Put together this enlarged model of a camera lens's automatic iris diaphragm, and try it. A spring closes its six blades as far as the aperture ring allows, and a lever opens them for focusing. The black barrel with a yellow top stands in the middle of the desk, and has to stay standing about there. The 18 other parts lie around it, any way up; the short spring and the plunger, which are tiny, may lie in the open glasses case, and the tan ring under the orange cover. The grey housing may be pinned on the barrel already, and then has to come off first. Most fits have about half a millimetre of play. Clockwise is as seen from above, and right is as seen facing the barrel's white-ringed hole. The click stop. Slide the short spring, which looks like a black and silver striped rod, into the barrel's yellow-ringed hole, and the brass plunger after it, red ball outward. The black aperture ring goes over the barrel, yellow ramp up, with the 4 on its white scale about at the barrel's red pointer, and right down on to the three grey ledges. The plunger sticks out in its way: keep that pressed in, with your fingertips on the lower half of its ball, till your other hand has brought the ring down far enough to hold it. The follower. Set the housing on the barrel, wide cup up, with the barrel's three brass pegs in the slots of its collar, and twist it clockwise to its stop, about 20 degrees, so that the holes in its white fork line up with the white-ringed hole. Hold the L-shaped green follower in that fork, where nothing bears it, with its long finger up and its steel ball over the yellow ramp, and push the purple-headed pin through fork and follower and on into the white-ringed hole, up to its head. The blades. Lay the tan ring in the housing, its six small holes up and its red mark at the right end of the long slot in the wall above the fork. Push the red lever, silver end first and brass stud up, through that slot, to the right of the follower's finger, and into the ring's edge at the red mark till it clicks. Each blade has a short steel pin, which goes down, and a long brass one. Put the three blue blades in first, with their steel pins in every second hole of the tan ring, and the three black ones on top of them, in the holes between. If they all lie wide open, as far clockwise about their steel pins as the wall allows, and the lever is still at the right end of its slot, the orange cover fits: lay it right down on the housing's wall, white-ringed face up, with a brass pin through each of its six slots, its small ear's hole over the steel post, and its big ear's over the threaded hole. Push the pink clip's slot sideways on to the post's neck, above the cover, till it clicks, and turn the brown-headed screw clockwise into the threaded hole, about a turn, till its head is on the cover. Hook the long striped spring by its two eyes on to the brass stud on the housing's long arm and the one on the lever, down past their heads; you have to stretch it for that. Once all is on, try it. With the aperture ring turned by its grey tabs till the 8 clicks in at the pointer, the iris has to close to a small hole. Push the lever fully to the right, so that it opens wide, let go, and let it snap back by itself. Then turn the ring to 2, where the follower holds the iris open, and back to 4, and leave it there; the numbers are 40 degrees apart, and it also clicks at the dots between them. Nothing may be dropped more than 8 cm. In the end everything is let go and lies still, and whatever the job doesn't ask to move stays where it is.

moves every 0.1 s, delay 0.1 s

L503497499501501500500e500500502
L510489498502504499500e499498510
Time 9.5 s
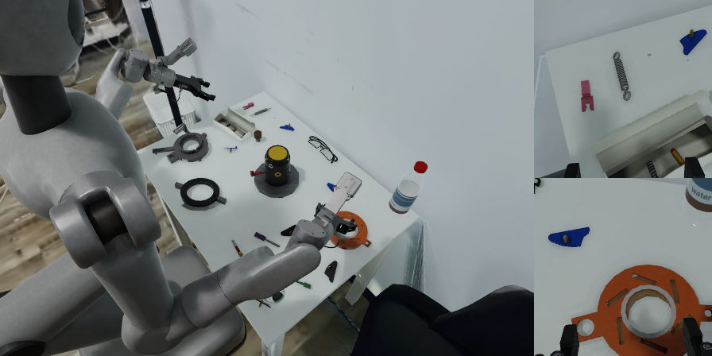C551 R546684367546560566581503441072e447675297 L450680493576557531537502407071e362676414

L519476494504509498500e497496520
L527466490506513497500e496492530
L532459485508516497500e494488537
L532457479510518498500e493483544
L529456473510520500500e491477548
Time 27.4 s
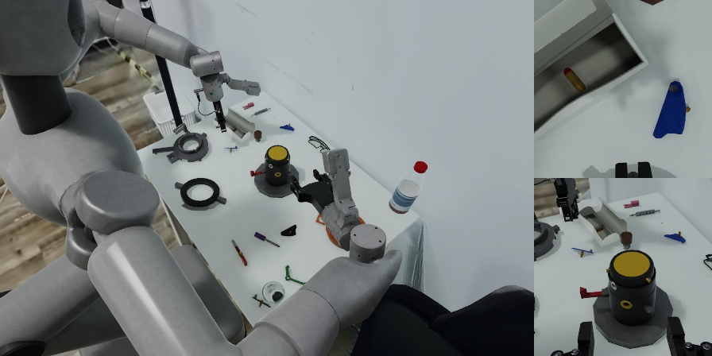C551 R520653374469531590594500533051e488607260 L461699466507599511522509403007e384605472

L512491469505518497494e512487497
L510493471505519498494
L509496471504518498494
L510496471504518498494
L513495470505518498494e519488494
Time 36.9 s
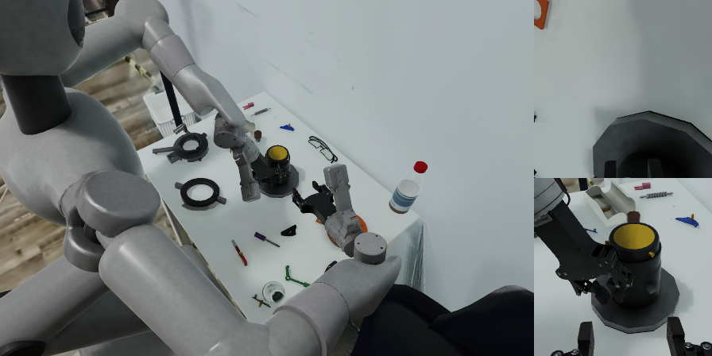C551 R522670377462531587592500540051e495615269 L506700405550587503413550497021e424600451

R499507502 L497466500500503501500e490482508
L498464506500503501500e487482510
L495471514500504502500
L492475523501506503500
L490478531502506504500
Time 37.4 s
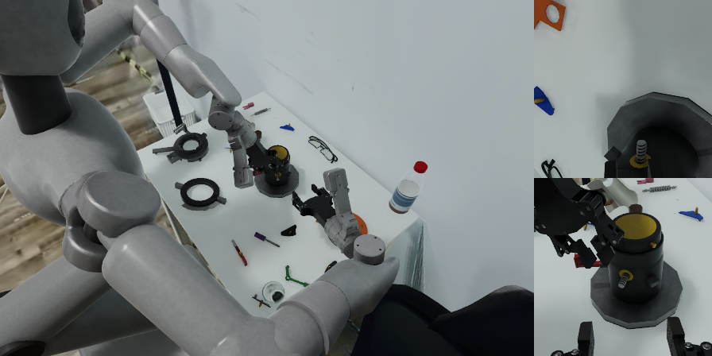C551 R522674378461531587591501541051e497617271 L503686407546589499411546503021e420592454

L493488520502503503500
L493492521502504503500
L488494527502507505500
L488491537503506504500
L493494523502503502500
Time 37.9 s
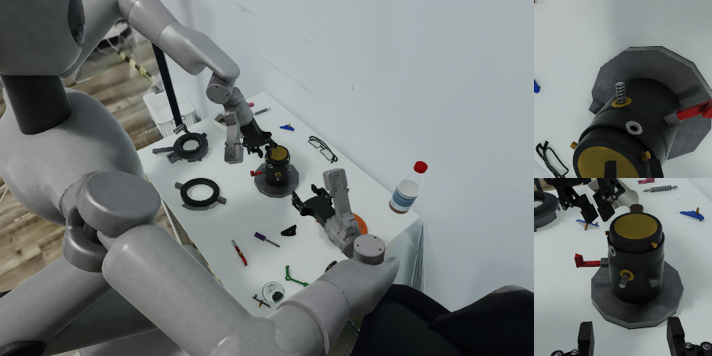C551 R522674378461531587591501541051e497617271 L497680420539592497409539515021e412584458

L492496523502503503500
L487498529502507505500
L487497538502507505500e483500509
L492498524502503503500e490502507
L492500522501503503500
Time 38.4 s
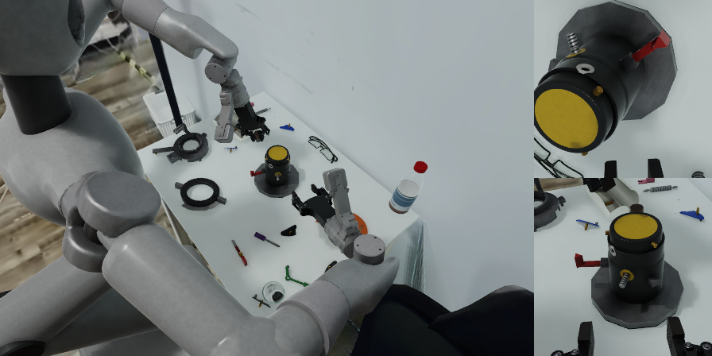C551 R522674378461531587591501541051e497617271 L492679434533594497409532526021e405581461

L488502526501507505500
L486503536503506506500
L492501523502503503500
L492502522501504503500
L488505529502507505500
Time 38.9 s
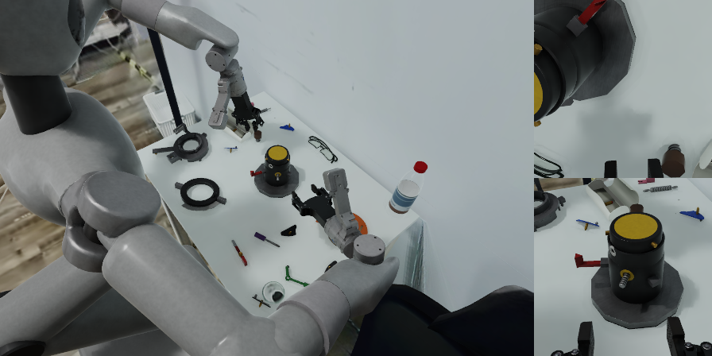C551 R522674378461531587591501541051e497617271 L487680445525597496410525536021e401582463

L486507536503506506500
L491505521501503503500e495510506
L491506521501504503500e494513507
L490508525501507504500
L489509531502506505500
